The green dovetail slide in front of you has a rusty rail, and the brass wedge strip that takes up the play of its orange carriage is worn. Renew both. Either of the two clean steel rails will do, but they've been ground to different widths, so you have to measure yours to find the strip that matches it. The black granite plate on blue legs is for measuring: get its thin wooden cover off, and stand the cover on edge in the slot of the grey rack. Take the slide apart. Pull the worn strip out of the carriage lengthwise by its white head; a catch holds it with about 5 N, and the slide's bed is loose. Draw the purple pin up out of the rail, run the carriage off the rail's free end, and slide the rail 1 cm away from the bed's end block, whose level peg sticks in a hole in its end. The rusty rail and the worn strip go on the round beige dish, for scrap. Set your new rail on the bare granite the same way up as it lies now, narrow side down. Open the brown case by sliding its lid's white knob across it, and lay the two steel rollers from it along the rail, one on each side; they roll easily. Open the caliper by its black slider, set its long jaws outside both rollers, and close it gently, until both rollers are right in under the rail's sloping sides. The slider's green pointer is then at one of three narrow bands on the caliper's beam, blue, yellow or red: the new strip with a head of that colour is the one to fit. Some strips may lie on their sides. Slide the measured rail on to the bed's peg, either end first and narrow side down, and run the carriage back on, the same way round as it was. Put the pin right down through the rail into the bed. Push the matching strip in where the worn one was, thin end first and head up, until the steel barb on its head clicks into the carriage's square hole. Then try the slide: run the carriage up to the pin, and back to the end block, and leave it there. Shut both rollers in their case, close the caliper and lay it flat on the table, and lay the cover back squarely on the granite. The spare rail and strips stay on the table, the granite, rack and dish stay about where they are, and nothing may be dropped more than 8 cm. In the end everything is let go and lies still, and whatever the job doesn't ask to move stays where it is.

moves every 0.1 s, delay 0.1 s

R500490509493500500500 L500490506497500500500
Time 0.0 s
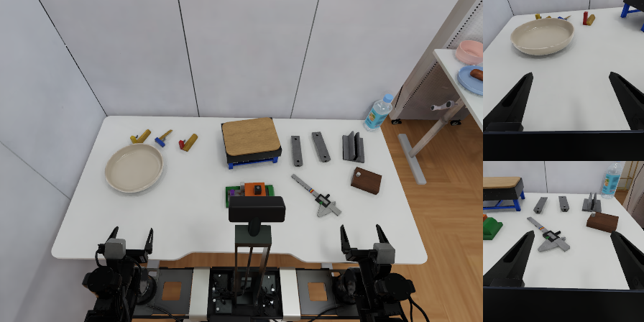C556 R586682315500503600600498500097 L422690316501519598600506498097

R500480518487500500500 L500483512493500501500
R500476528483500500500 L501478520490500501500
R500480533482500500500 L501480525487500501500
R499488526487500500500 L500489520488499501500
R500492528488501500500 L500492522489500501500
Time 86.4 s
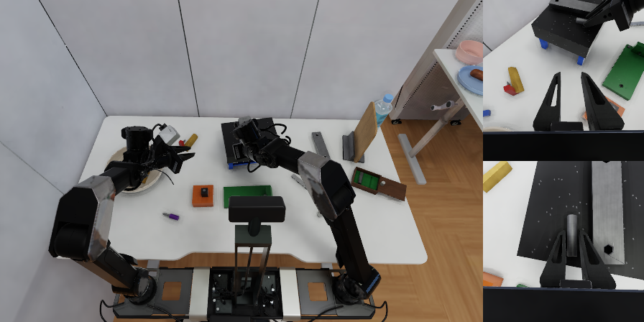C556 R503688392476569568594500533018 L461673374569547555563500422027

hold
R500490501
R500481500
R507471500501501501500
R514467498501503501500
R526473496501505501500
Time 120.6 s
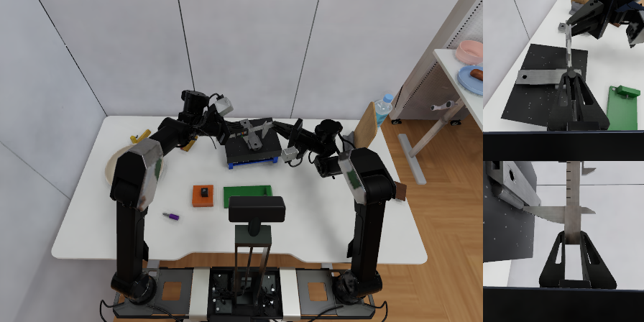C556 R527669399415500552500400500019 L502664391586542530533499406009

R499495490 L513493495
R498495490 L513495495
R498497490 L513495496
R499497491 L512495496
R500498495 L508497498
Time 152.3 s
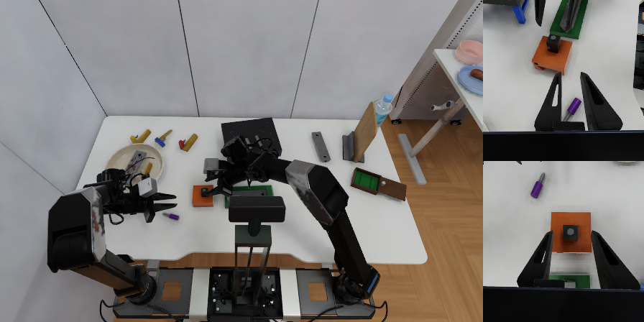C556 R472694352423563497496500600048 L450690338584547527530499405025

hold
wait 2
R496507500
R493513500500500499500
R492517498
R494515498
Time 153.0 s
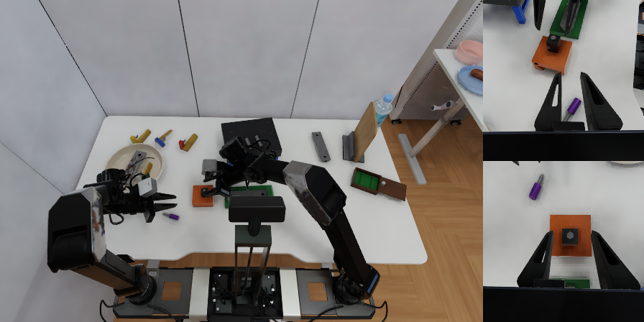C556 R470696352423563497496499600048 L450690338584547527530499405025

R496511499
R498509500
R498509500
R498510499
R499510499
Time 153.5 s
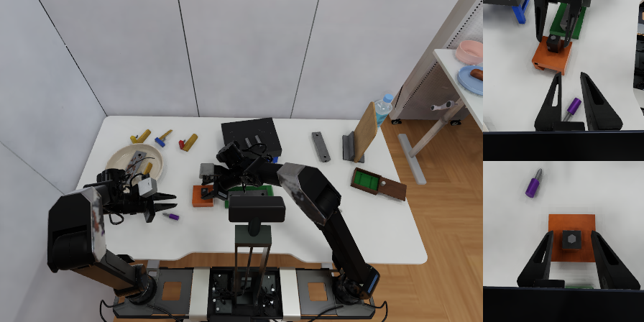C556 R468700351423564497496500600048 L450690338584547527530499405025

R499509499
R500506499499500499460
R500503499499500499460
R500501500500500499466
R500502500500500500480
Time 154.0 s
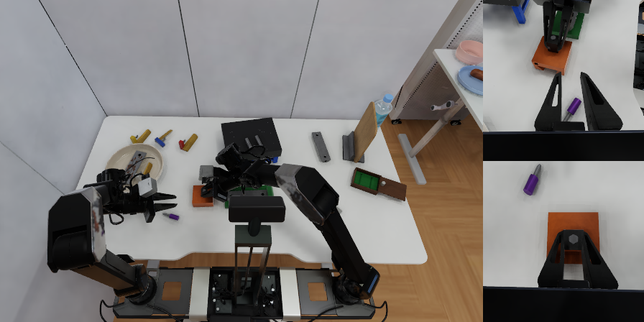C556 R468703351423564497496500600021 L450690338584547527530499405025

R500502500500500500480
R501501500500500500480
hold
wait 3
R500493500
R500485500
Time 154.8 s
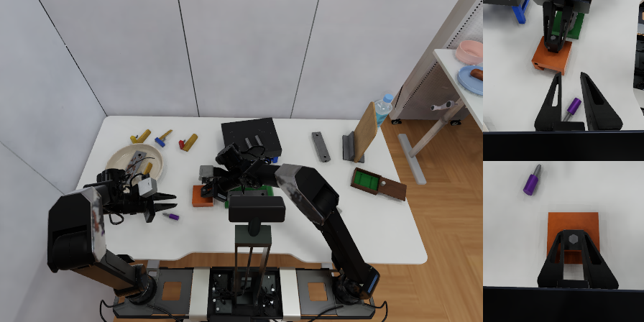C556 R468703351423564497496500600022 L450690338584547527530499405025

R506484499
R509484500
R509485501
R509489501501499502490
R508492501
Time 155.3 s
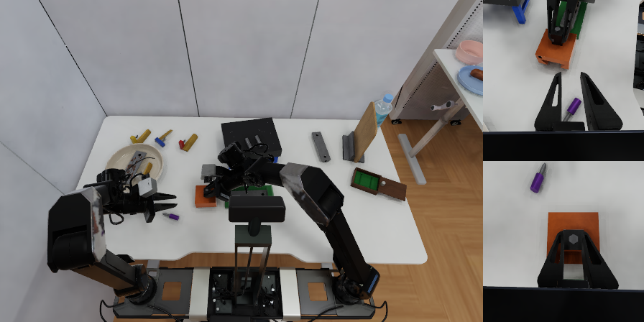C556 R471699350425565496496501600022 L450690338584547527530499405025

R508493501
R508493501
R507493501502499502490
R507492501502499502490
R504493502
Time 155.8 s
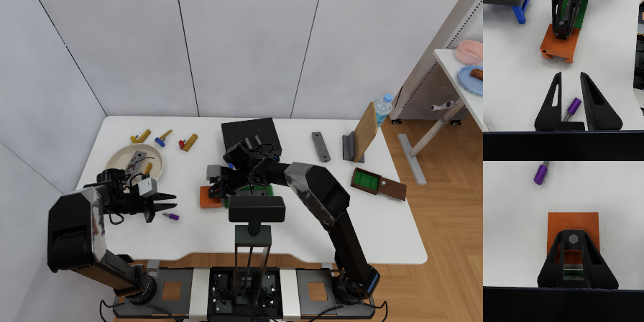C556 R475700349425566495495502600022 L450690338584547527530499405025

R501493503
R499493503
R499493502
R499493502
R499493502
R499494502
R500496502
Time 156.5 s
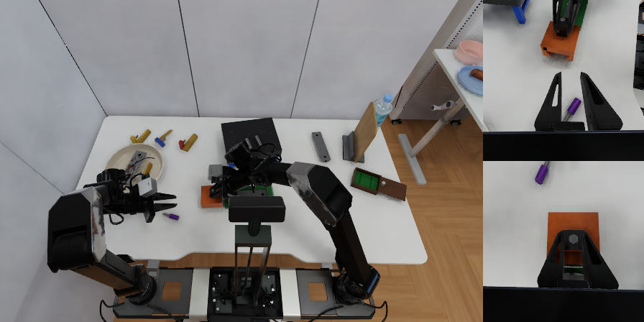C556 R476698349424565495494501600022 L450690338584547527530499405025

R500498501
hold
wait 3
R503501500 L500503499500503508500
R506503500501500501490 L500506498500505515500
R509504500 L501505498501507517505
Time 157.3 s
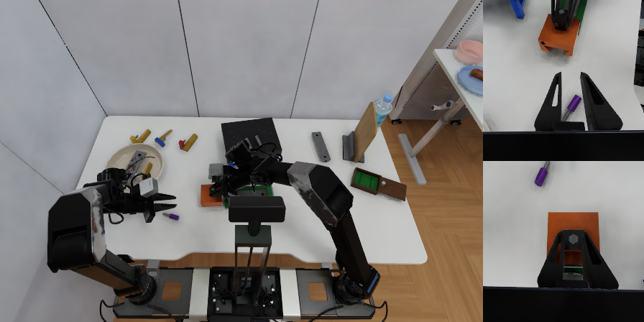C556 R476697349423564496494500600022 L449691338581552525529500404025

R511504500 L502504498502507516505
R511504500 L501504498502507517500
R510502501 L501504497501507517500
R512502500 L501503497501507516500
R513503500 L501503498501507516500
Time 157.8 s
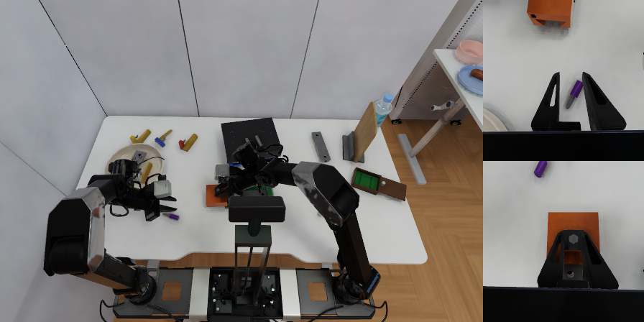C556 R480699350423564496494499600022 L449695337564575517517507402030

R516502501 L501504498501507517500
R518502501 L502504498501507517500
R521502501 L502504497501508516500
R523502501 L502505497500508516500
R524502502 L502505497500507516500
